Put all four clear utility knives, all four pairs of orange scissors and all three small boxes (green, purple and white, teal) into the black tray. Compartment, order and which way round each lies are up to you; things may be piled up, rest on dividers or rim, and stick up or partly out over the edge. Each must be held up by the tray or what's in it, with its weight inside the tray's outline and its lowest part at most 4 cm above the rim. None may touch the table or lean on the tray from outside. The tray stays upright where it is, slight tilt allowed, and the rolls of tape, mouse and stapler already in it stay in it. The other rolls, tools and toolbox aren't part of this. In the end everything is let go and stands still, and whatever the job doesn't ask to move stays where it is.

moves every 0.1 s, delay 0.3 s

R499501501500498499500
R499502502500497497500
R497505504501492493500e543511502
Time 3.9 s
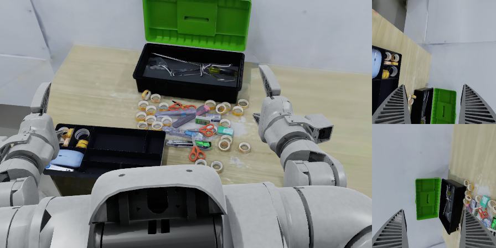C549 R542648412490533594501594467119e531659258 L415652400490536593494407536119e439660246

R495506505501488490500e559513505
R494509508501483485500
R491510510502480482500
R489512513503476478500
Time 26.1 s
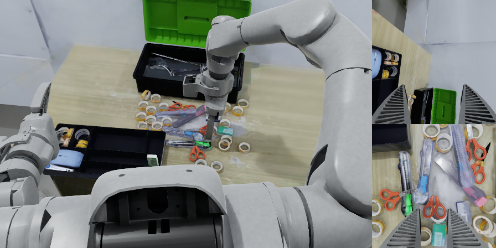C549 R516718437497600502516498599057e561590379 L415652400490536593494407536119e439660246

R498500501500500500495
R498500501500500500494
R498500500500500500494
R499499500500500500494
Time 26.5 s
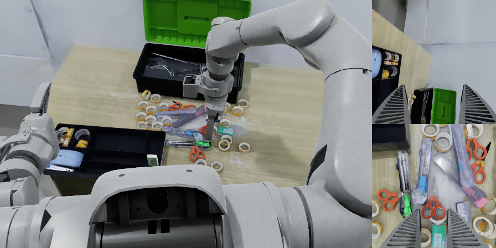C549 R516718438497600502516498599053e561591379 L415652400490536593494407536119e439660246

R499499500500500500494
R499499500500500500495
R499499500500500500495
R499500500500500500507
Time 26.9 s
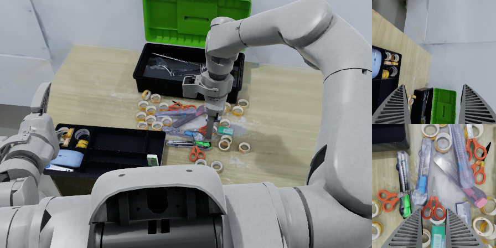C549 R516719438497600502516498599050e560591379 L415652400490536593494407536119e439660246

hold
hold
hold
hold
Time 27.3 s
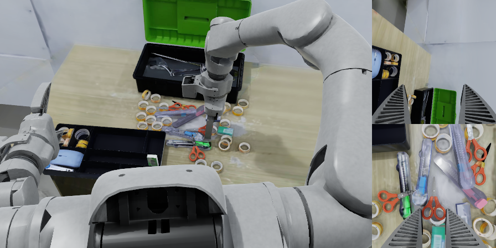C549 R515718438497600502516498599050e560591379 L415652400490536593494407536119e439660246

R501495500
R501491500
R501482500
R501476500
R497471499
R493469498
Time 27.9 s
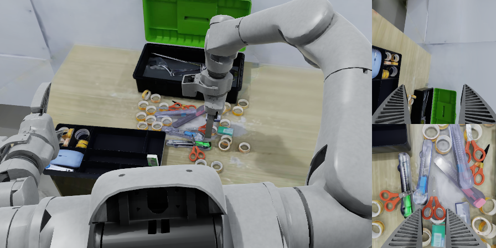C549 R516715437498600502516498599050e560588379 L415652400490536593494407536119e439660246

R483471493
R474474490501499501500
R464483486
R458491483501499501500
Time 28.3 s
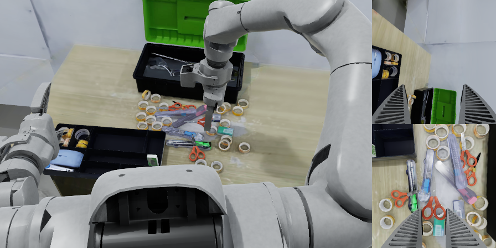C549 R512704436497600502516499599050e560582378 L415652400490536593494407536119e439660246

R451497479500498501500e478507504
R448500477500498501500e474512504
R446505474500498501500
R444504474
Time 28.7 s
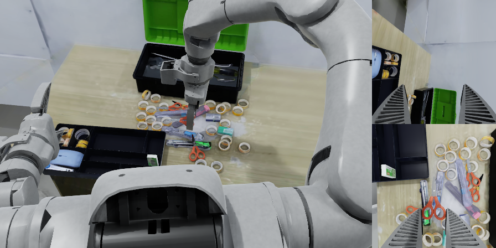C549 R494698429494600503514498599050e553580379 L415652400490536593494407536119e439660246

R442503474500498501500
R443503475
R446504476500498501500
R448503477
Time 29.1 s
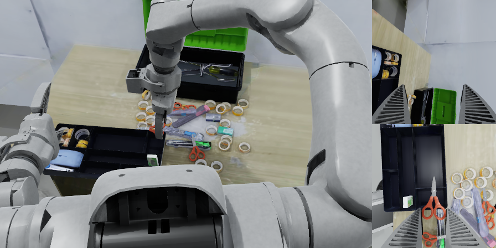C549 R472699420492600503513498599050e540584379 L415652400490536593494407536119e439660246

R456505480500498501500
R461506482
R471508487
R478508489
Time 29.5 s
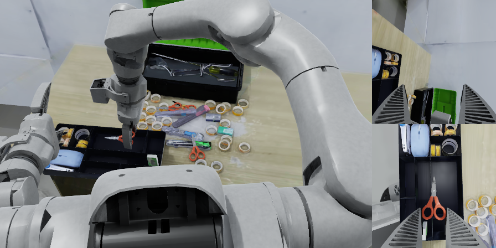C549 R451699411491600503510498599050e525589376 L415652400490536593494407536119e439660246

R489507493
R496506497500499500500
R500503500
hold
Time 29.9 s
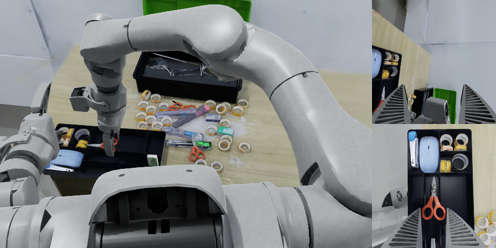C549 R442702407490599503510498599050e517592373 L415652400490536593494407536119e439660246

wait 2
R500505500
R501509500
R501514500
R500517502
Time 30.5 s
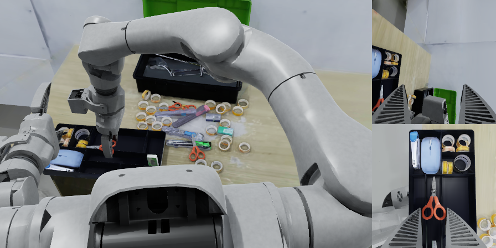C549 R442703407490599503509498600050e516594373 L415652400490536593494407536119e439660246

R500515502
R499512501
R500507501500500500514
R500503501500500500509
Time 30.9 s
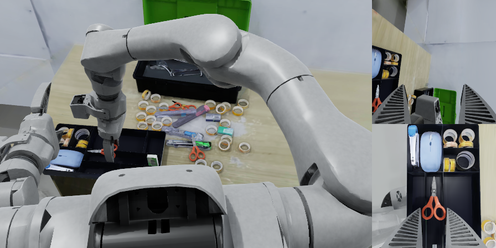C549 R442708407490599503509498600050e516596373 L415652400490536593494407536119e439660246

hold
hold
hold
hold
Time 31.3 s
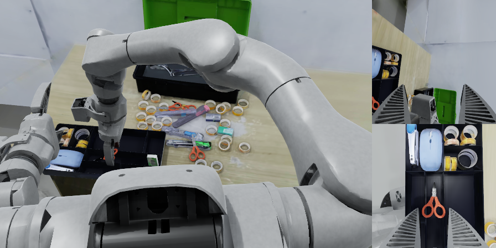C549 R442710407490600503509498600059e516598372 L415652400490536593494407536119e439660246

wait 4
R500495500
R501491500
R507484500500503500500
R514479501499507500500
R530480506499515499500
R540483507499522498500
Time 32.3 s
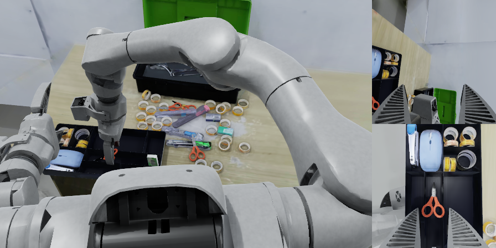C549 R442707406490599502510499599059e518596373 L415652400490536593494407536119e439660246

R554491508498528497500
R560498507497532497500
R567500509497536497500e561485510
R572500512498539497500e567479506
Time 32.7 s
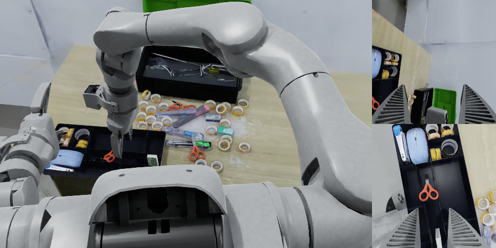C549 R455701408492600503537500593059e529593377 L415652400490536593494407536119e439660246

R571496516500540497500e568478500
R566497515501538498500
R555502511501533499500
R550507510500529499500
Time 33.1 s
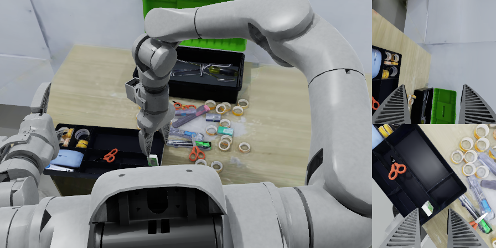C549 R482703410498600501578501563059e550590379 L415652400490536593494407536119e439660246

R538509507500522499500
R528510505500516499500
R514507501500508499500e507496497
R506506499500503500500e500495500
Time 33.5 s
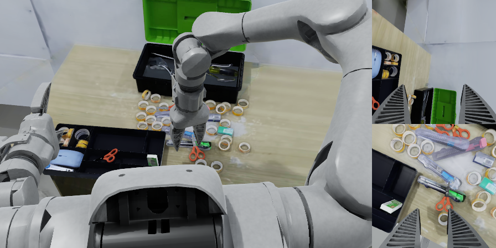C549 R502706413501600502596499527059e568587377 L415652400490536593494407536119e439660246

R498501500
R498499500
R499498500
R499498500
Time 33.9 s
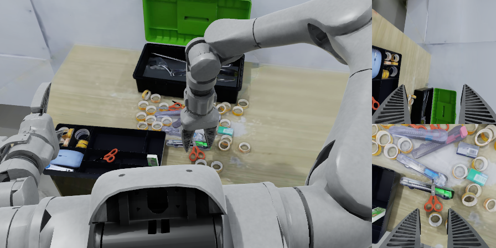C549 R506709413501600502598499520059e571587376 L415652400490536593494407536119e439660246

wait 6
R500504500
R500508501499500500500
R501514501
R501518499498499500500
R501519498
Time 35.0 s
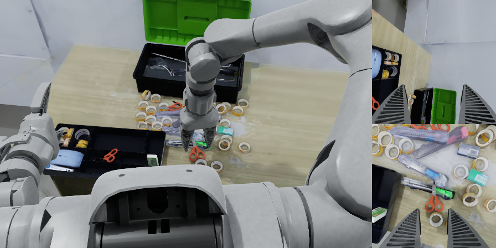C549 R505709414501600502598499520059e571587376 L415652400490536593494407536119e439660246

R502518498
R502514498
R501511498
R501508499
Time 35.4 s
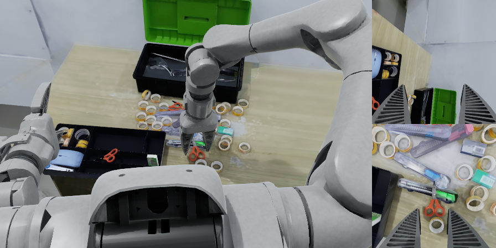C549 R505716414501600500598499520059e569591377 L415652400490536593494407536119e439660246

R501507500
R501505501
R501504501
R501503500
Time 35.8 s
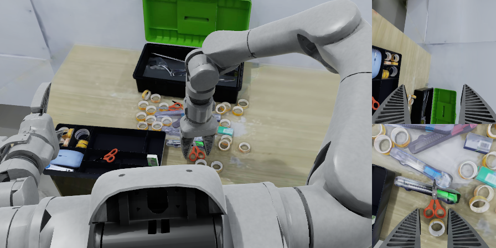C549 R505718413501600500598499521059e568593377 L415652400490536593494407536119e439660246

R502503500
R502503500500500500495
R501503500500500500495
R501501500500500500494
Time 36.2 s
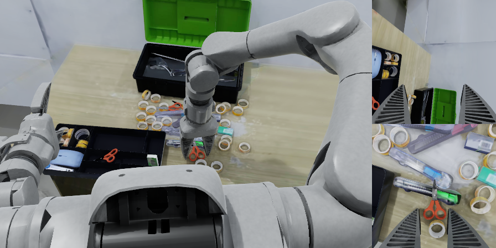C549 R505719414501600500598499521059e568593377 L415652400490536593494407536119e439660246

R501501500500500500494
R500500500500500500494
R500500500500500500494
R500500500500500500495
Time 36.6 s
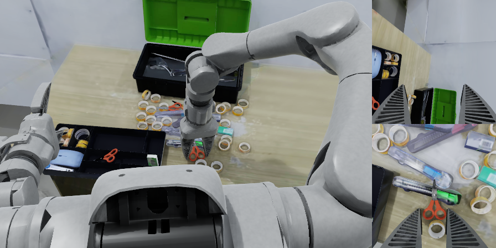C549 R506719413501600500598499521049e568593377 L415652400490536593494407536119e439660246

R500500500500500500495
R500500500500500500507
hold
hold
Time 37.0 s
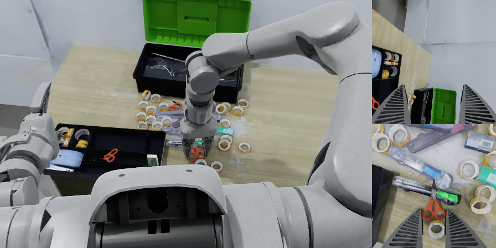C549 R506719413501600500598499521048e568593377 L415652400490536593494407536119e439660246

hold
R500495500
R500491500
R500481500
R500473500
R493467500500495500500
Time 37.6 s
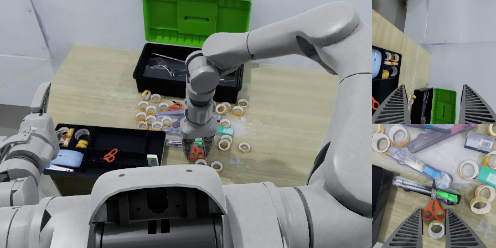C549 R506718414501600500598499521048e569592377 L415652400490536593494407536119e439660246

R487465499501491500500
R472469497501481500500
R461473494500473500500
R449483492500465500500
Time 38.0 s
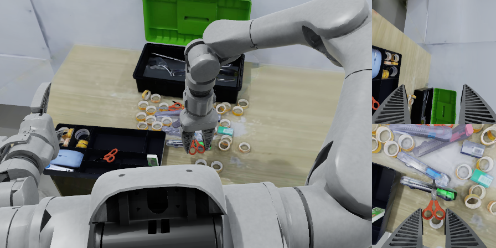C549 R504708413501600500597499526048e566588377 L415652400490536593494407536119e439660246

R443492490500460500500
R440500484499457500500
R440503482499457499500
R444506480499461499500
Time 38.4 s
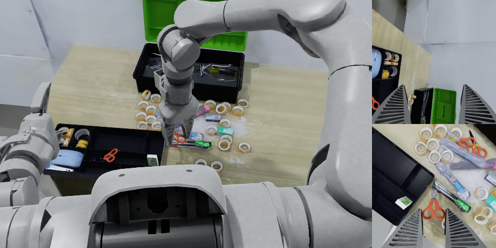C549 R485700413499600503575499566048e552587379 L415652400490536593494407536119e439660246

R445507480499461499500e442504487
R451507482499466499500e452492487
R456505487500469499500e457489487
R469502492500480500500e471491490
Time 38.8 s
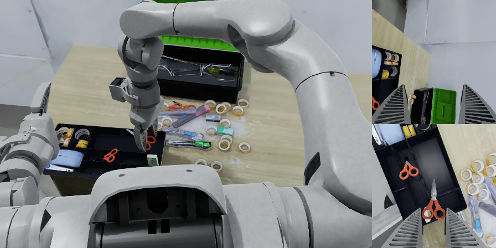C549 R465701409498600503536498593048e531593378 L415652400490536593494407536119e439660246

R484501495500492500500
R496499502
R498499501
R499499501
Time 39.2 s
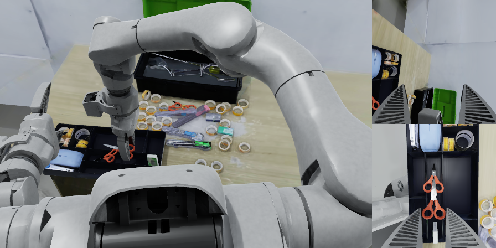C549 R454704406498600501510499600048e521592375 L415652400490536593494407536119e439660246

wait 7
R500503500
R500506500
R500511500
R500515500
R500514499
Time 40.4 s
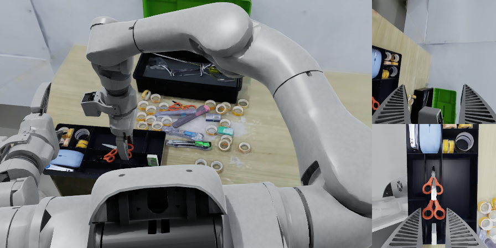C549 R454704406498600502509498600048e520592374 L415652400490536593494407536119e439660246

R500511498
R500507499500500500514
R500504499500500500509
hold
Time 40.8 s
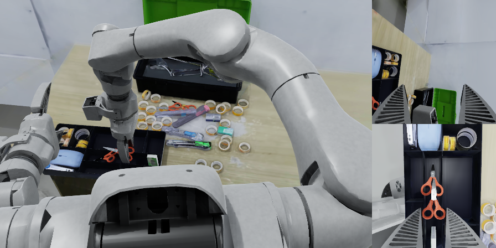C549 R453708406498600502509498600048e520594374 L415652400490536593494407536119e439660246

hold
hold
hold
hold
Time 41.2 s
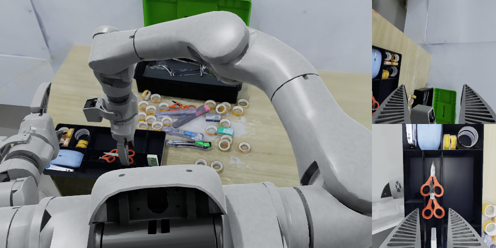C549 R453709406498600502509498600057e520595374 L415652400490536593494407536119e439660246

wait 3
R500496500
R500491500
R506484504
R513480507500501501500
R525481516501503501495
R535483524501504502495
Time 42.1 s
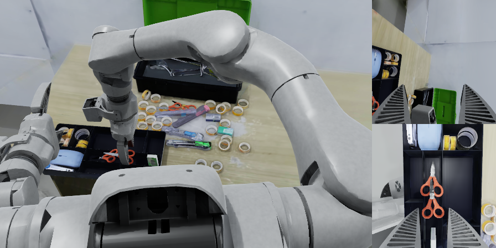C549 R454707407498600502509498600057e522593375 L415652400490536593494407536119e439660246

R543489531501505503494
R548494536501506503494e544484507
R551498536501506503494e543488504
R548498535501505504494
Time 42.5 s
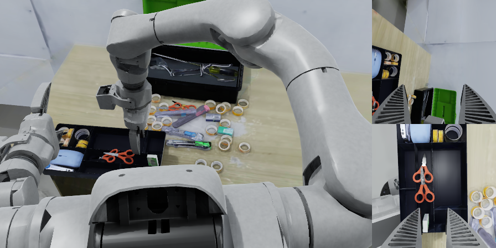C549 R466702414496600503513498599051e533588378 L415652400490536593494407536119e439660246

R546503533501505503494
R542507530501505503494
R532510522500504502494
R525512516500503502494
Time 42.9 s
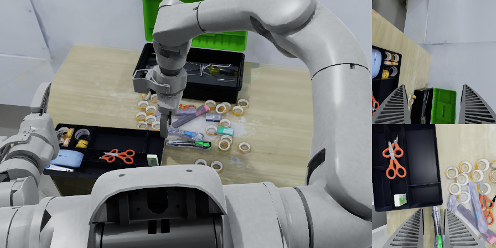C549 R486703428492600505520497598041e549585380 L415652400490536593494407536119e439660246

R512510508
R506507503
R501503500
hold
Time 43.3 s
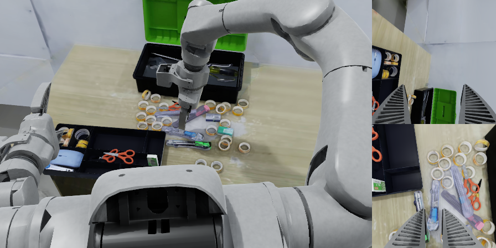C549 R496707436490599506524496597034e556587379 L415652400490536593494407536119e439660246

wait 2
R501505500
R500509500499501500500
R499514501
R497518500500501500500
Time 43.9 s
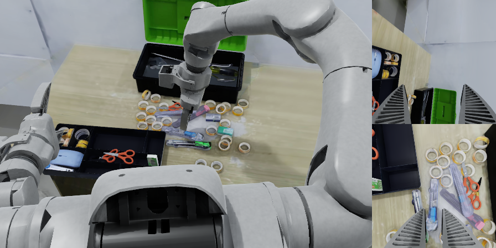C549 R496708436490599506524496597034e556589379 L415652400490536593494407536119e439660246

R498518499
R497516499
R497512500
R498509500
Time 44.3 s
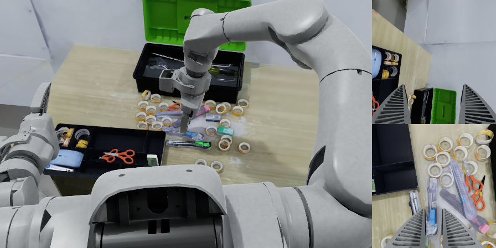C549 R496714436490599506525497597034e555592380 L415652400490536593494407536119e439660246

R499507501
R500506502
R500504502
hold
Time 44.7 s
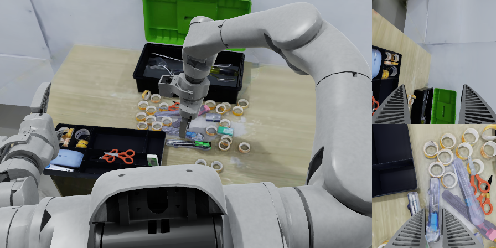C549 R495718436490599506526497597034e554595380 L415652400490536593494407536119e439660246

R500501500500500500495
R500500500500500500495
R500500500500500500494
R500500501500500500494
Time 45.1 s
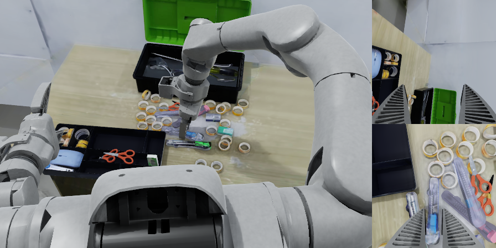C549 R495719436490599506526497597032e553596380 L415652400490536593494407536119e439660246

R500500501500500500494
R500500499500500500494
R500500499500500500494
R499500499500500500495
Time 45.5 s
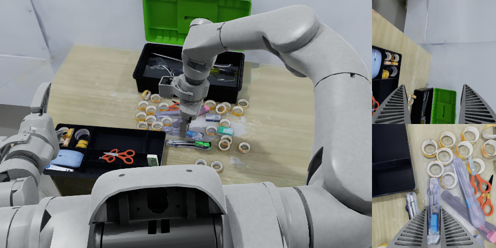C549 R495719436490599506526497597024e553596380 L415652400490536593494407536119e439660246

R499500499500500500495
R500500499500500500507
hold
hold
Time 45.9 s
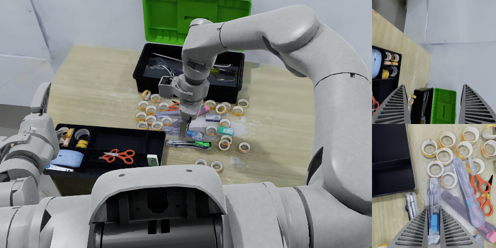C549 R495719436490599506526497597023e553596380 L415652400490536593494407536119e439660246

hold
R500495499
R501490499
R502480499
R503473500
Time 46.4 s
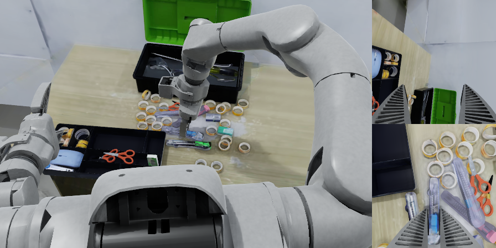C549 R495719436490599506525497597023e554595380 L415652400490536593494407536119e439660246

R495467500
R488465499500499501500
R474467496500497502500
R462470495500496502500
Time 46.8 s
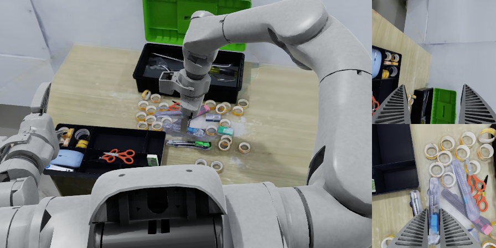C549 R495710435490599506525497597023e554591380 L415652400490536593494407536119e439660246

R449479493500496502500
R442487493501495502500
R438496491500494502500
R437500489500494503500e455521495
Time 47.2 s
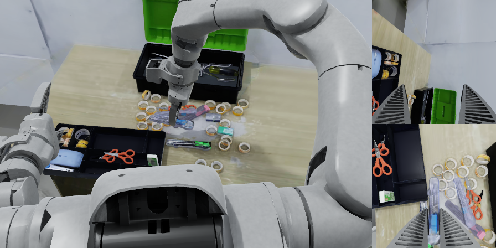C549 R481699434487599505521497598023e548587380 L415652400490536593494407536119e439660246

R440502491501495503500e457523492
R448507489499496502500
R458508491499496501500
R465508493500497501500
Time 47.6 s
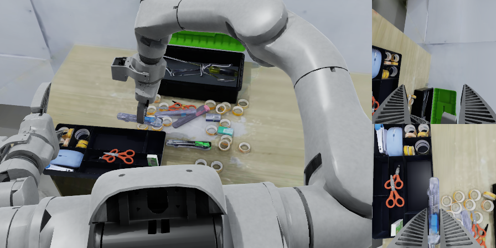C549 R457698431482598506513497599023e532591378 L415652400490536593494407536119e439660246

R482507496
R492506497
R499503500
hold
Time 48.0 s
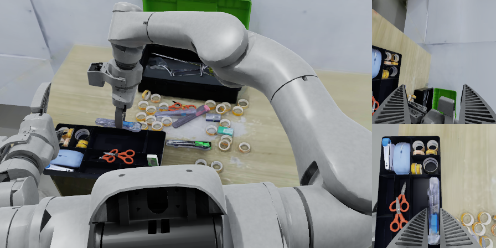C549 R444700428481598504510498599023e520598374 L415652400490536593494407536119e439660246

hold
hold
R500504500
R500508499
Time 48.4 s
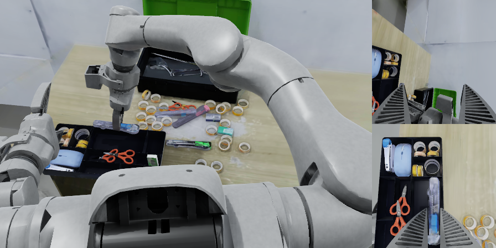C549 R444701428481598504510498599023e518599373 L415652400490536593494407536119e439660246

R500515499
R500520500
R500522499
R499522498
R499518499
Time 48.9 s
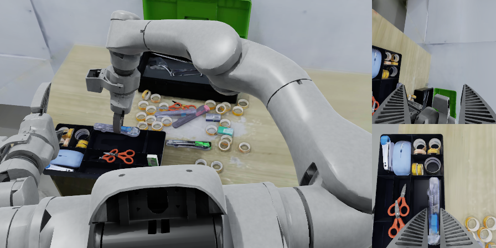C549 R444706428481598504510498599023e518602373 L415652400490536593494407536119e439660246

R499514499
R500507499500500501514e502508499
R500502500500500500508e503505501
R503502500
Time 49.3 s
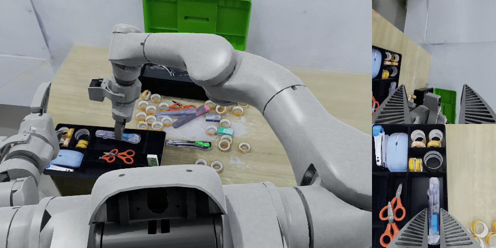C549 R444713427481598504510498599023e517607371 L415652400490536593494407536119e439660246

hold
R499500498e504500502
Re505500502
hold
